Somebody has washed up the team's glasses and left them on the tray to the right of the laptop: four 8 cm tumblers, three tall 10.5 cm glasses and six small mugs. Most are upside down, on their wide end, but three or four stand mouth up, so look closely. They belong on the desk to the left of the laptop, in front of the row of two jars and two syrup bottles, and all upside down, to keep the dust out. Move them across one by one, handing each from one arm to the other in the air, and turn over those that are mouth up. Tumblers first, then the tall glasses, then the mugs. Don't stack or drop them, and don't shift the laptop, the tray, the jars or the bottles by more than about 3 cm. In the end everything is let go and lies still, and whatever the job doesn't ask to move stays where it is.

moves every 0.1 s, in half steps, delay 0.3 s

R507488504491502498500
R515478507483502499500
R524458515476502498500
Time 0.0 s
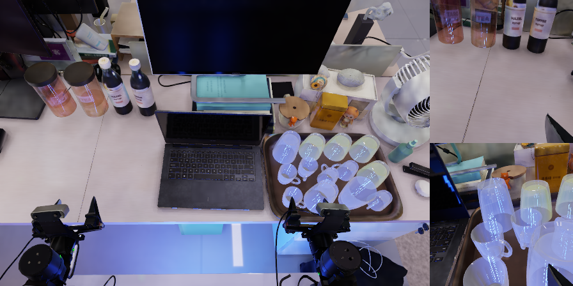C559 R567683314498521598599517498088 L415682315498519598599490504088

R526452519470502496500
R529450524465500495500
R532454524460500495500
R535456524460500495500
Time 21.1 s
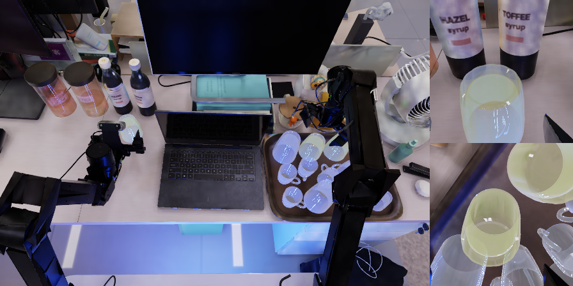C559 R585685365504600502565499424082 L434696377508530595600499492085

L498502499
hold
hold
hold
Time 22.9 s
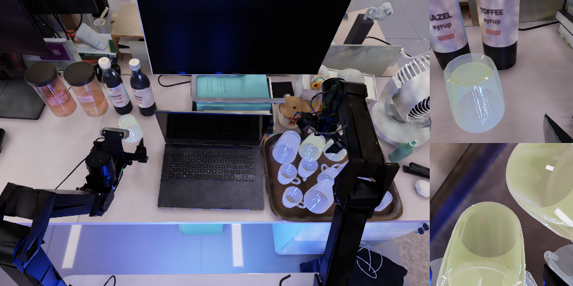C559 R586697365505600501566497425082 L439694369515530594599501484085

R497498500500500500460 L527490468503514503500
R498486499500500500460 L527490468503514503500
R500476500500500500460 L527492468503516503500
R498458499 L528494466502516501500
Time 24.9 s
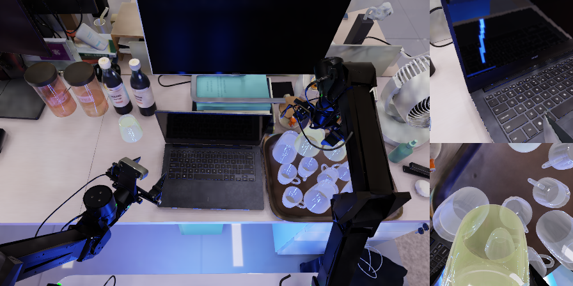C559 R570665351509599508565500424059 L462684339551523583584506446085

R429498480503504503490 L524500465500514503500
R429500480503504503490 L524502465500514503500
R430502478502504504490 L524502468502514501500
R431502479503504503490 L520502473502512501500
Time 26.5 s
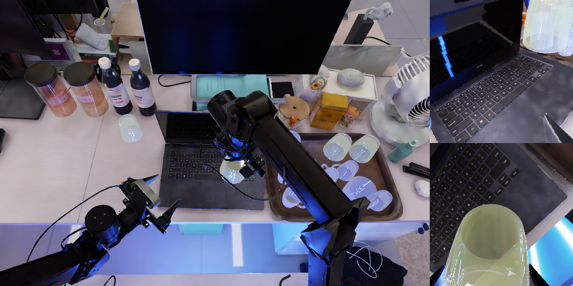C559 R516669333503599510565505424059 L475679321569519570569512429085

R440506481503504505490 L506506492500504503500
R450506485505504504490 L506506492
R456504487 L505506491502504501500
R465504492 L505504491
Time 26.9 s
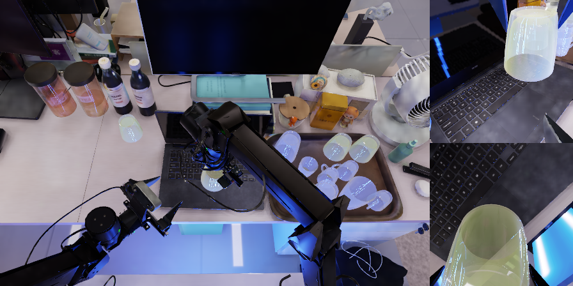C559 R503672329501599510564507424059 L476678320571519568567512427085

R471504494503502503490 L505500494
R478502495 L505500494502504501500
R480500496 L504502493
R480502496 L505504491
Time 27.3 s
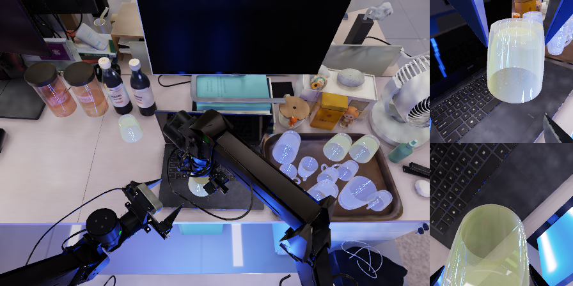C559 R496673326500599511564509423059 L477679318572519567566512426085

R483500496 L505504491499504502500
R485500496 L504506493
R485500496 L505506494500504503500
R485500496502502501490 L504506495
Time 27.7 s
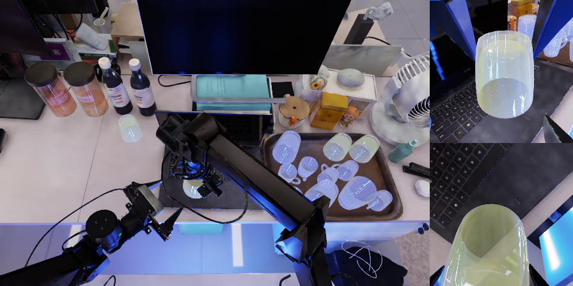C559 R492674325499599512563510423059 L478678317573518566565513425085

R485500496 L503506497
R490500497 L503506497
R494498498 L503506497
L503506497
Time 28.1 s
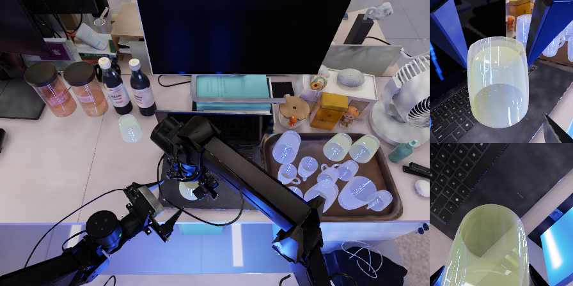C559 R490675324499599512563510423059 L478678316573518565564513424085

L503504497
L501504498
hold
hold
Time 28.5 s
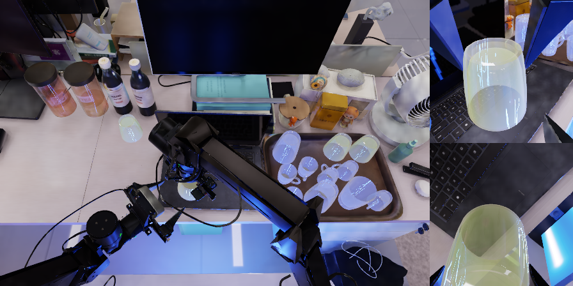C559 R489675323499599512563510423059 L478678316574518565564513424085

hold
hold
hold
L514500512498500499500
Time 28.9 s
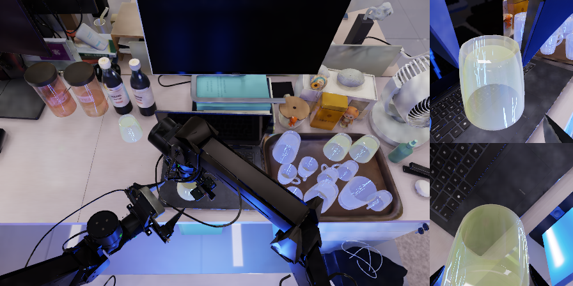C559 R488674323499599513563511423059 L478679316574519565563513424085

L528504523497500497500
L540502536497500495500
L545500540498498493500
L540498536499498494500
L533498532
L522496526
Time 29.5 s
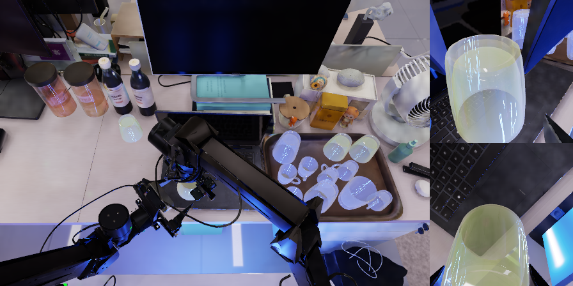C559 R488674323499599513563511423059 L484681320575521563562512423085

L516496518
L507496511501498496460
L502496507501498498460
L500494503501498498460
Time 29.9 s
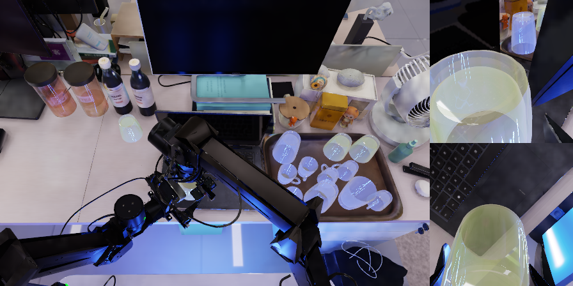C559 R488674323499599513563511423059 L490682325575520563562511422085

L500496503500498497460
L500496503500498497460
L500496503501498498460
R499500502502500501524 L499496502
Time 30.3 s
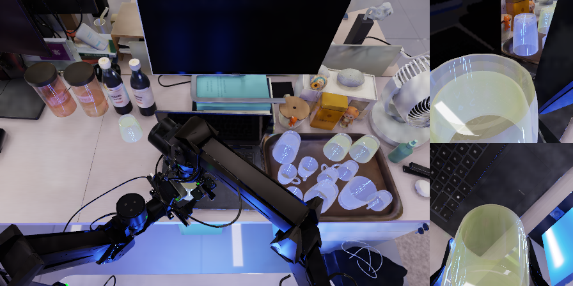C559 R489674323499599513563510423059 L491682326575520563563511423068

R499500502502500501524 L499496502
R500498500502500501519 L500496500
R503498497 L502496501
R504482495 L491494492
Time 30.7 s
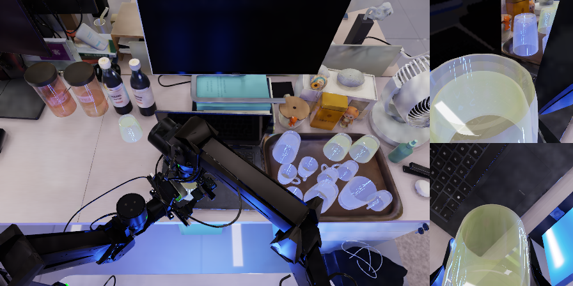C559 R488674324499599513563511423070 L491682326575520564563511423068

R502468494 L480490483
R514460496 L464488481501498498490
R527466496 L457490483
R546474504495500496500 L446496499498494499490
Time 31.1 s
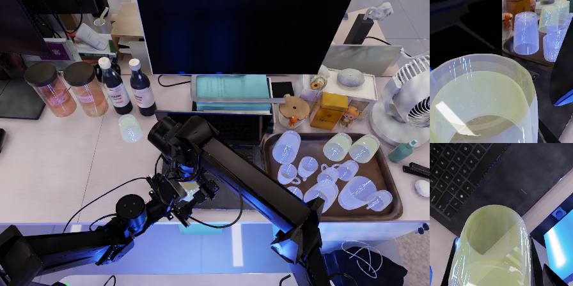C559 R488672324497599514562513423081 L490682325574520564563511423068

R562478513494500498500 L440500513497490500490
R573484519494500498500 L437502526497488500490
R572490516494500498500 L439504533497488497490
R571498518494498498500 L444504536497488497490
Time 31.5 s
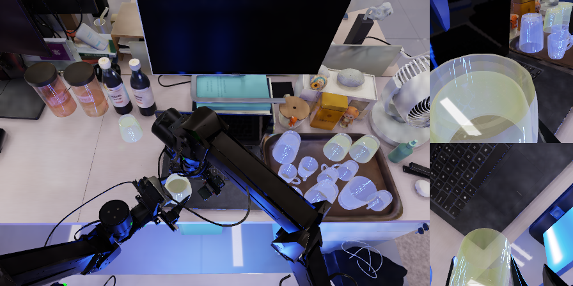C559 R493665324498599514562512422081 L481680324572519567566510426068

R570500516493498499500 L447502539498488499490
R567502519 L449502543498488499490
R567504519496498499500 L449502546498486499490
R567504519 L449500546500488497490
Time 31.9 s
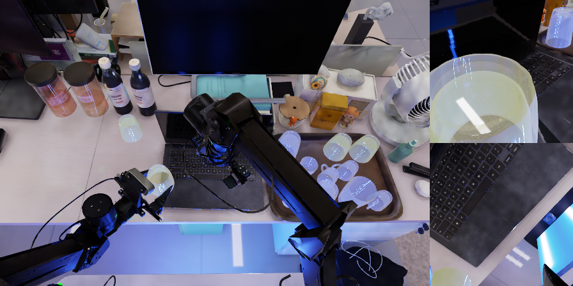C559 R508663328500599511560509420081 L468682330565520573574508433068

R567504519494498501500 L449498546500488497490
R566506521 L450496547501488498490
R567508519 L450498547501488498490
R567508519497498500500 L448500547501488498490
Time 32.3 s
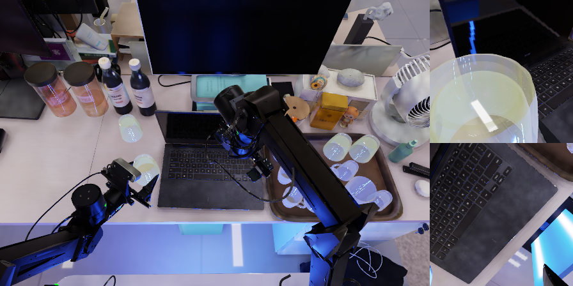C559 R521663332501600509559507419081 L457684339557522579580506441068

R566506521 L448498547501488498490
R567508522497498500500 L450498547501488498490
R567510522 L450498547500488497490
R566512521497498500500 L448500547500488497490
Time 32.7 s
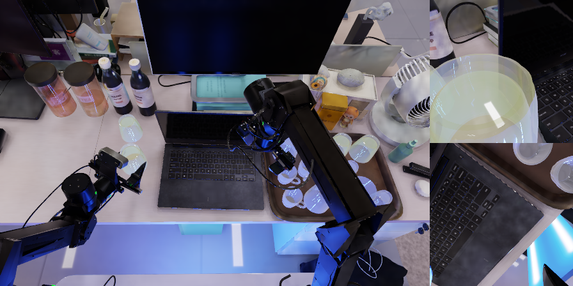C559 R535665336502600507558505419081 L447685348548523584586505449068

R565514522 L448500547500488497490
R564516527496498502500 L449504546500488497490
R564520530 L450504547500488497490
R561522530494496501500 L449504549500488500490
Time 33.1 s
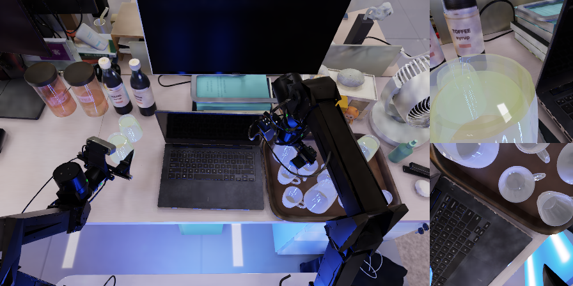C559 R549666341502600506557504418081 L436686358540524589591503458068

R561520530 L449502549501488498490
R561522530497498500500 L449508549498486499490
R562522528 L449512552498486499490
R563522531497498500500 L454512555500486497490
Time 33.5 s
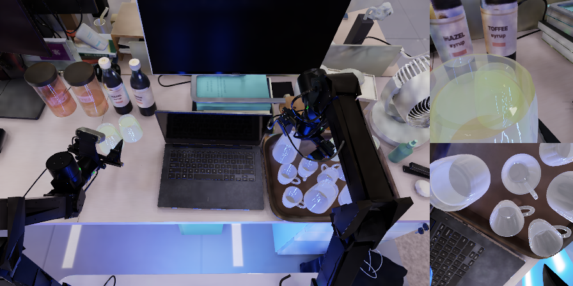C559 R562669346503600504556502417081 L427688367532524592594502466068

R561524533 L457516555500486497490
R561526530497498500500 L464524556500486497490
R562526526 L471528557501486498490
R564524527498498499500 L480534546501490498490
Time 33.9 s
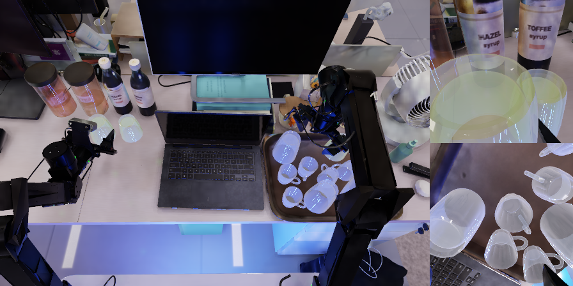C559 R574673352504600503555501417081 L418691377524525594597500475068

R564526527 L486536535504492498490
R559526523498498499500 L493534520
R553524518 L498528509
R544520516 L501512506
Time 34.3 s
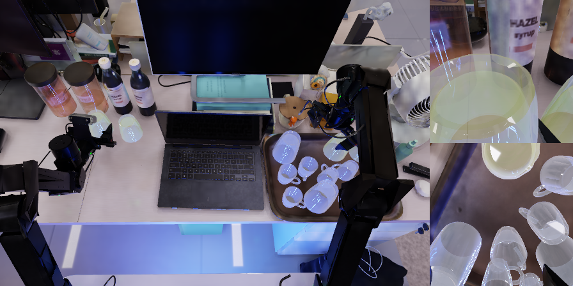C559 R587677358504600503555500416081 L413699386517526595599499483068

R537518512500498500500 L499504504
R530518507 L499498504504500501519
R528514510 L500496503502500501519
R522512511 L500496503500500500516
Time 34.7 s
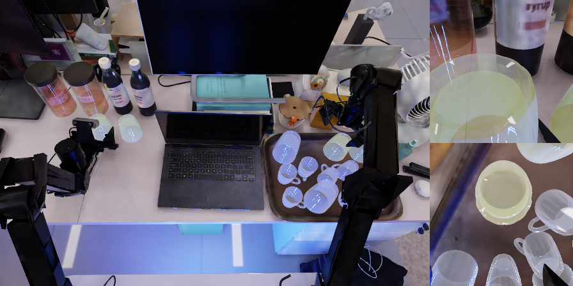C559 R597681362505600503554500416081 L412706388515526595599498485068

R517512504498498499500 L498504499
R514512502 L499496486
R515510504 L498488475
R515510504 L496478468
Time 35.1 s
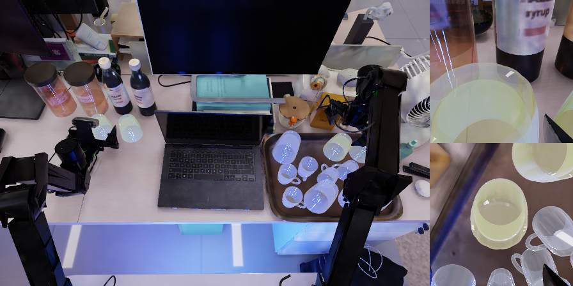C559 R602683364506600504554500416081 L412705389515524596599499485085

R511510499 L494478466
R508508499 L494482469
R506506499 L497492479
R504508498499500502500 L498494483
